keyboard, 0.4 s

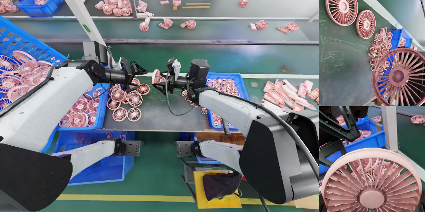R -3 373 282, -93 20 32, 36 20 91, 88. L -92 368 278, 74 58 33, 53 -81 24, 98. Camera 554, 0 94 35, 100 0 0

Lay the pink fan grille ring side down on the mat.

R> x40 L> d16 f10 w5 k4 q2 l13
